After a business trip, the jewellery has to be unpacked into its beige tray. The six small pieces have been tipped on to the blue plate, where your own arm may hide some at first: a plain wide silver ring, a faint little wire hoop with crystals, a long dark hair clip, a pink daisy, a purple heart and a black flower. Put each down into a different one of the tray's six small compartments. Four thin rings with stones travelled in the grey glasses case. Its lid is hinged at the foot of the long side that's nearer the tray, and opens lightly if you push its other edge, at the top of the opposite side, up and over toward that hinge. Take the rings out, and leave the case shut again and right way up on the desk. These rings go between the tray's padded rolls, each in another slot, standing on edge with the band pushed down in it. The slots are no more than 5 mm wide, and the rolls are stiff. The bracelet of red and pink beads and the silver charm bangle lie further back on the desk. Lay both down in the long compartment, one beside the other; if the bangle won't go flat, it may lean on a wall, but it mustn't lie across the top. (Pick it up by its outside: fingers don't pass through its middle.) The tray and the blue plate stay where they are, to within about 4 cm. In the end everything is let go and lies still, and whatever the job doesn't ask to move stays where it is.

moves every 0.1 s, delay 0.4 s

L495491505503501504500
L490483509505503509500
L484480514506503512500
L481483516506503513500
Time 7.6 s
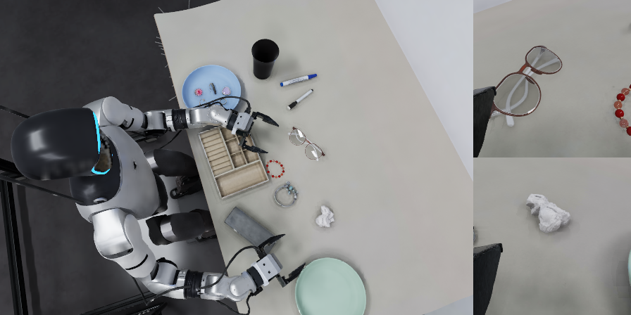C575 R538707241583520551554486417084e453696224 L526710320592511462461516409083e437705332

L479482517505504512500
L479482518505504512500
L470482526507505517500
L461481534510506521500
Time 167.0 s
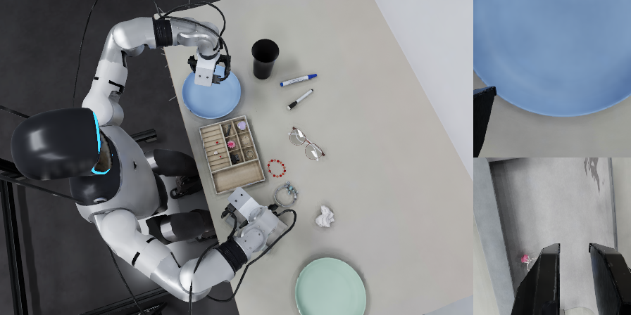C575 R514715261495599512565494576017e480656230 L480703368499600500401499516083e435651362

R502503495
R501501497
R501501497
R501501497
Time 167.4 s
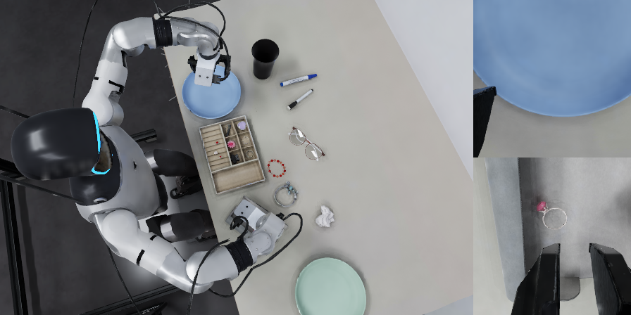C575 R518719256498600502560499580017e481659233 L480703368499600500401499516083e435651362

R501501497
hold
hold
hold
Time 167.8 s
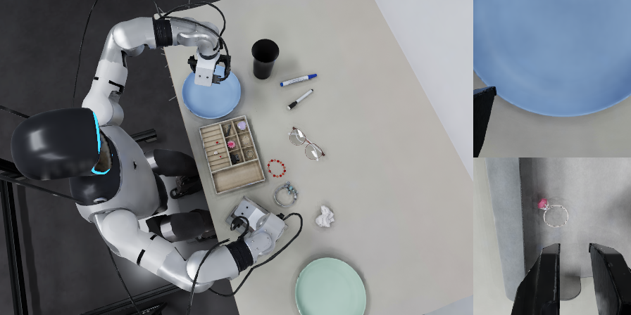C575 R518719255499600501559500581017e481660233 L480703368499600500401499516083e435651362

hold
hold
R497506502500495500500
R495512504500490500500
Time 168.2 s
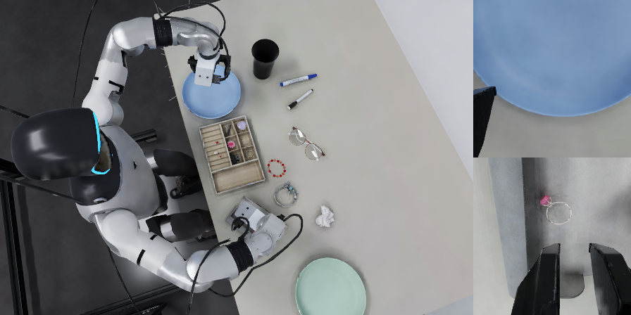C575 R518720255499600500560500580017e481660233 L480703368499600500401499516083e435651362

R493516505500486500500
R493516505500485500500
R496513502499491500500
R499510500499496500500
R500505500
R500502499
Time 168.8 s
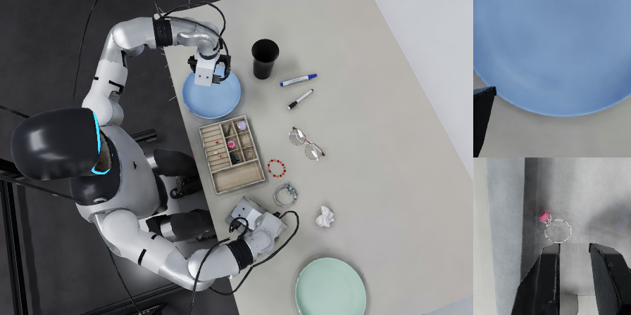C575 R517724256499600501550500586017e481661234 L480703368499600500401499516083e435651362

R501502499
R501503499
R501503499
R500503499
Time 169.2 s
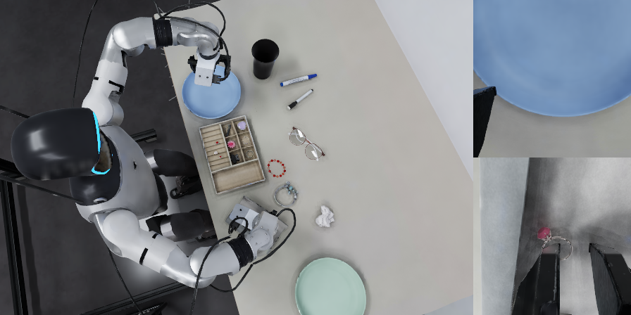C575 R516727257499600500545501589017e482663235 L480703368499600500401499516083e435651362

R500502499
R500502499
R499502499500500500494
R499502499500500500494
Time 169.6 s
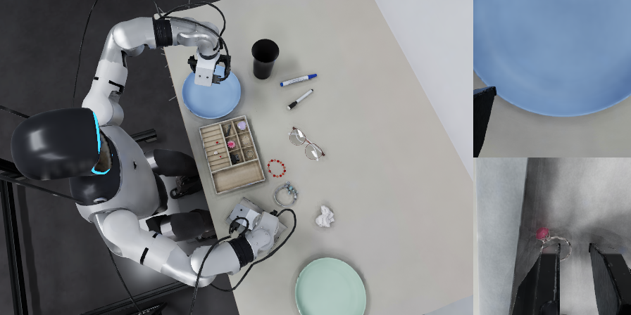C575 R516728257499600500545500589016e482664235 L480703368499600500401499516083e435651362

R498502498499500500492
R498502497499500501493
R499502498499500501495
R499502499
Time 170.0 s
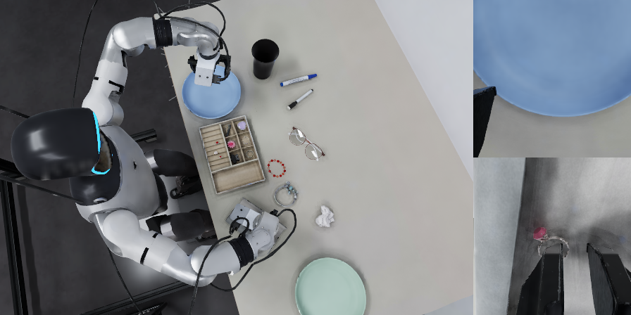C575 R517728257499600501545499589012e482664235 L480703368499600500401499516083e435651362

R499502500
R499502500
R499501500
R499501500
